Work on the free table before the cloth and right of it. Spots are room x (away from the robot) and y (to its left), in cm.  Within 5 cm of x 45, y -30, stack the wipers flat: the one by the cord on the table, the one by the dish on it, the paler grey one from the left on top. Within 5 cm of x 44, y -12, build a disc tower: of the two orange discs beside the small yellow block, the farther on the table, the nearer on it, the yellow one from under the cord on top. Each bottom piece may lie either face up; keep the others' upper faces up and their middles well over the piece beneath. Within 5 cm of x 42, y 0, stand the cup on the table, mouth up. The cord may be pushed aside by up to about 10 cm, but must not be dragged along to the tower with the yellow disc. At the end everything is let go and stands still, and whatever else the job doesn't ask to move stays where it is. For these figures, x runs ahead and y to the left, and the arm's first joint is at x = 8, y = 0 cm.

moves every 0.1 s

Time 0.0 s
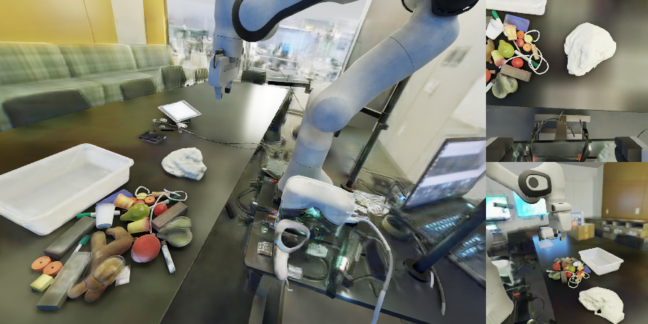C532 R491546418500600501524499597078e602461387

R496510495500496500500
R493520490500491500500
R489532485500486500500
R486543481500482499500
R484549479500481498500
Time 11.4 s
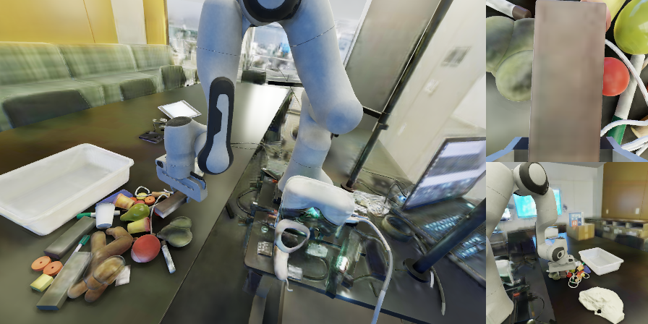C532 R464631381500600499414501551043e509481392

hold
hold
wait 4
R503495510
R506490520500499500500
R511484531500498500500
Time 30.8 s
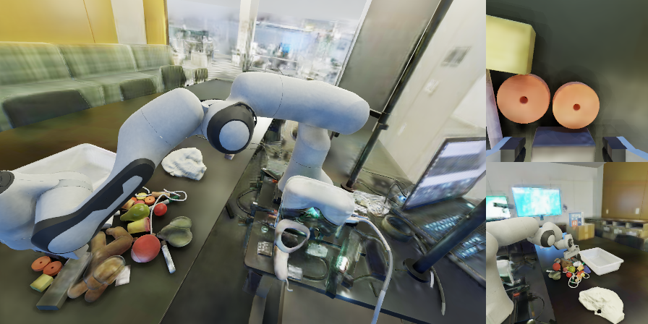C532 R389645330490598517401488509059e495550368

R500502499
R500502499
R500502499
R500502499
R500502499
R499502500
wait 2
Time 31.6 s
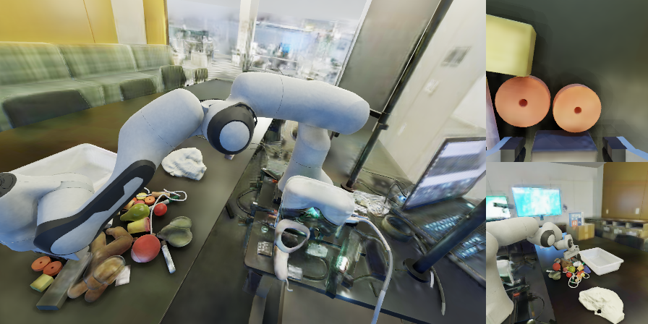C532 R389646330489598517401487508059e495550368

hold
hold
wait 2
R501499500500500500495
R501499500500500500495
R501499500500500500490
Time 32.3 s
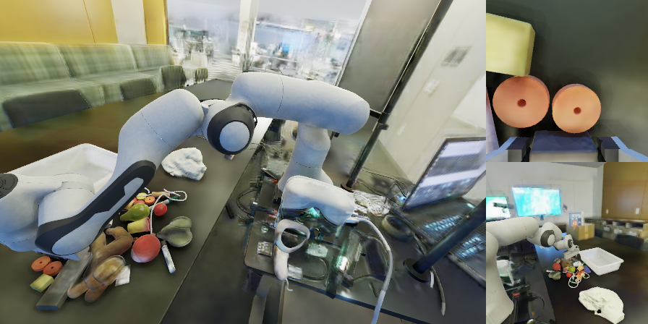C532 R389646330488598517401487508050e495550368

R501499500500500499490
R500498500500500499495
R500498500500500499490
R500498500500500499495
R500499500500500499495
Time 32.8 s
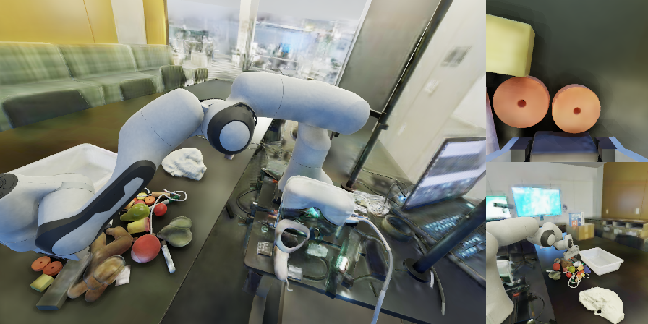C532 R389646330488598517401487508046e495550368

R501493498500500499495
R501488496500500499505
R500480492
R500474489
R502470487
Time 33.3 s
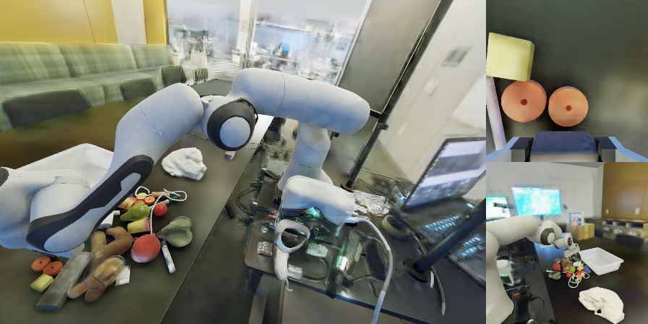C532 R387641328488598517401486508046e494546367

R503468487
R508465492
R512462497
R515462501
R517462503
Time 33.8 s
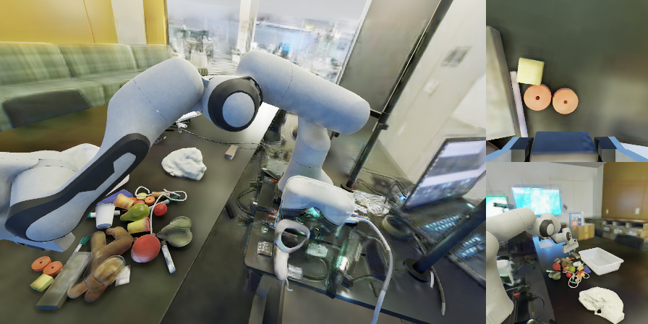C532 R389627325488598518401487508046e494534366

R514474504
R510486504
R507497503
R503504501
R501506500
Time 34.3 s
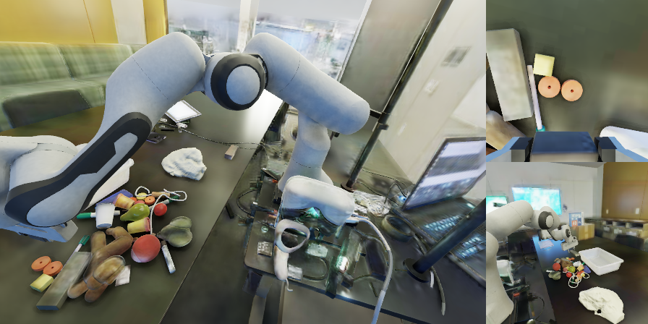C532 R392621326490598518401488508046e494524367

R500504499
R499502499
hold
R498499499
hold
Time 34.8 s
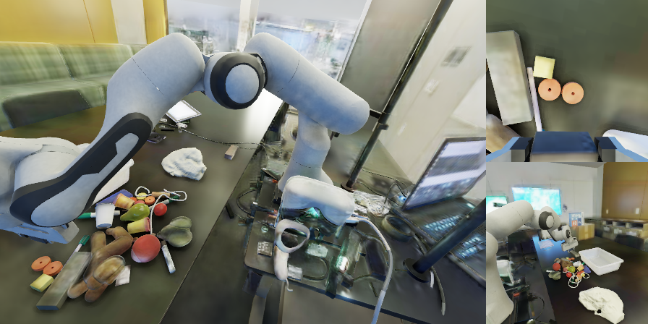C532 R392622326490598516401488509046e494524368

hold
hold
hold
R505497510
R512495520
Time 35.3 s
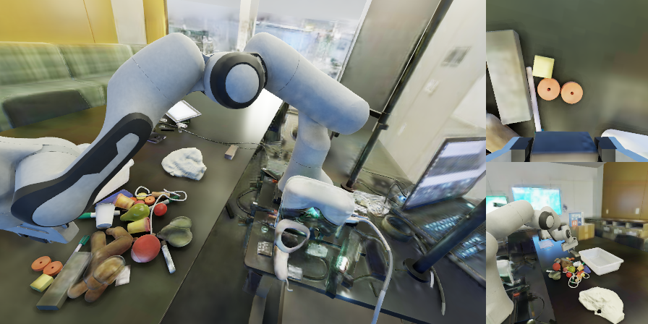C532 R392622327489598517401487508046e494522369

R521492531
R529490539501501500500
R534487544
R537485545
R538485546
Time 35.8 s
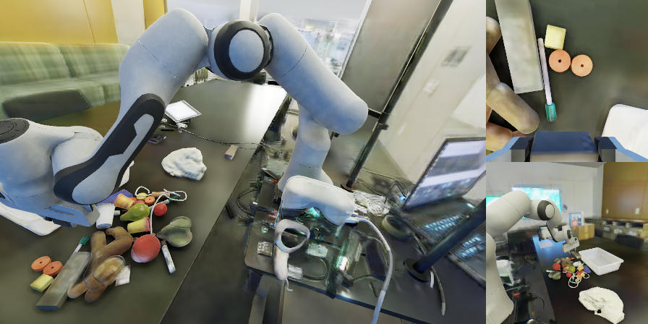C532 R399620338488598516401487509046e496509375

R538485546501502499500
R537486546
R536487546
R535487546
R534487546
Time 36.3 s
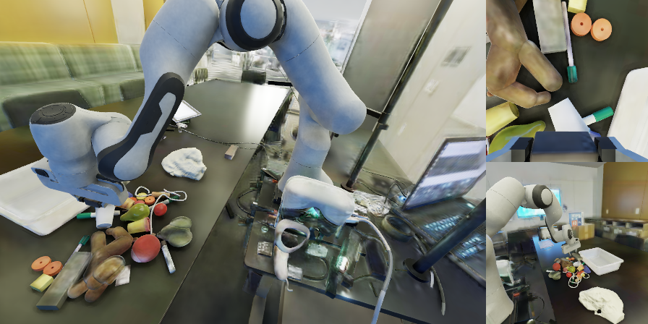C532 R410616353489598516401487510046e501495382

R533486546
R532486546
R532486546
R531486545501501501500
R531486545
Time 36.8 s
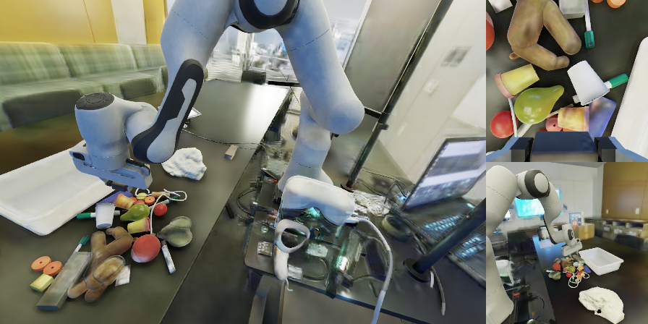C532 R421613368489598517401487511046e507484388

R531485545
R530485545
R529485545
R529485546
R528485546500500500500
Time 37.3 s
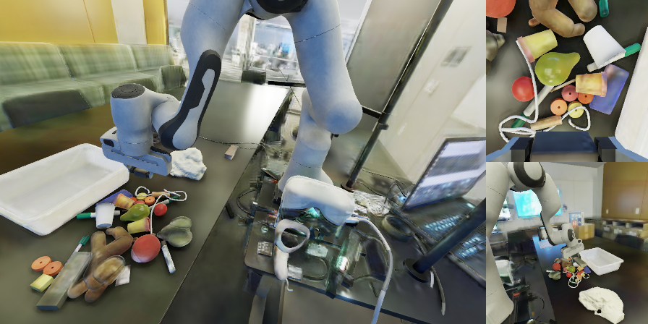C532 R432609383489598517402487513046e514476394

R528485546
R528486546
R528487546
R528488546
R528489546
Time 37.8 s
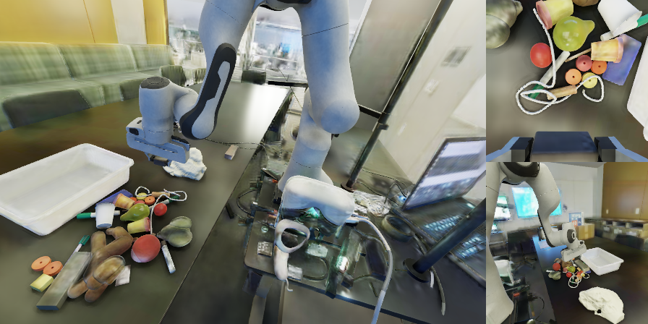C532 R442606398490598517402487514046e521471399

R527489546
R527490546
R527491546501500501500
R527492546
R527493546
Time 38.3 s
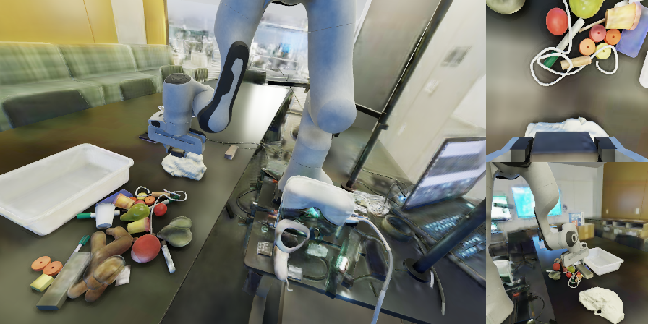C532 R453605413490598517402487515046e527467404

R527494546
R526494547
R526494547
R526494548
R526494548
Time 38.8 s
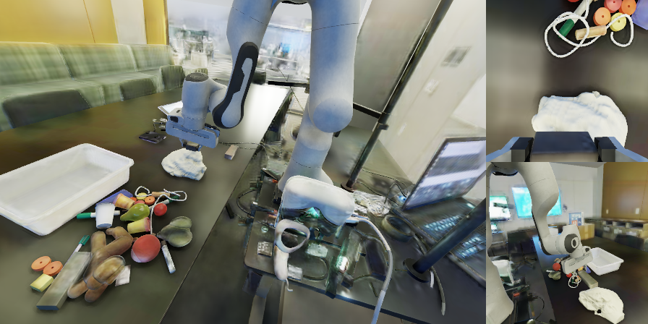C532 R463605428490598517402487515046e531465408

R526494548501500501500
R526494547
R526494547
R526497547
R526499548
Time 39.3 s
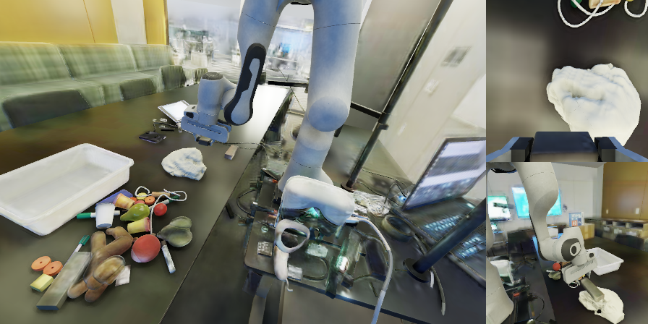C532 R473605442490598517402487516046e535464414

R526503548
R526506547
R525512547501500501500
R524518546
R523525546
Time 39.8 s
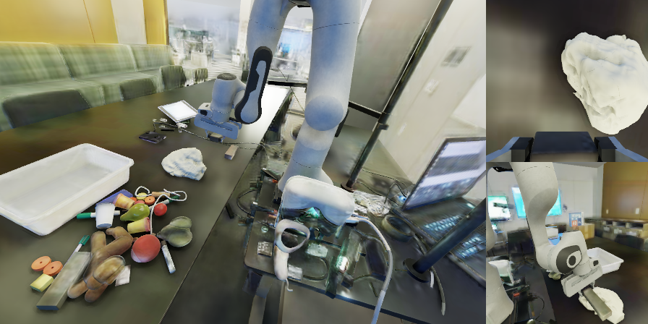C532 R484607456488598518403485517046e536465419

R522531546
R520535547
R518536549
R517537551
R517538551502499499500
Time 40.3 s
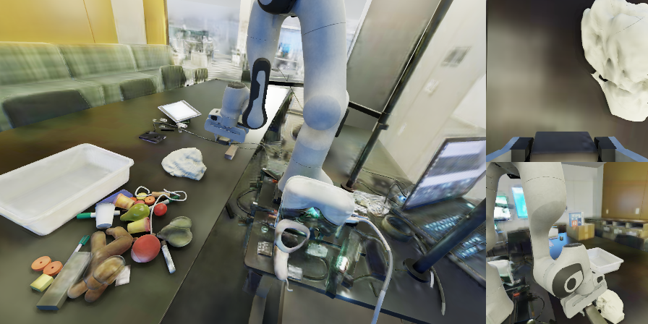C532 R493616467488598516403485518046e530472428

R518538552502499499500
R519538551503498499500
R513530542503498499500
R510530537503497499500
R507529532503497498500
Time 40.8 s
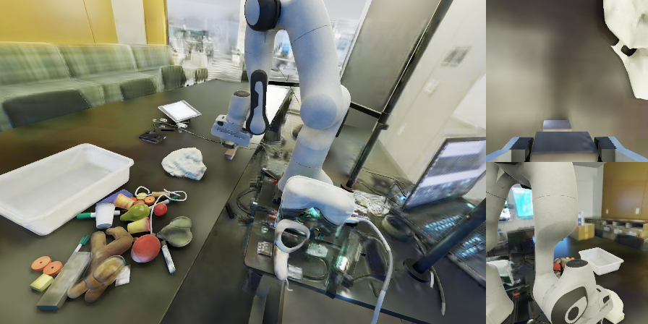C532 R499625477488598516403485520046e525481437

R506528531503497499500
R504528528503497499500
R503526525503497499500
R501524522503497499500
R500522520504498499500
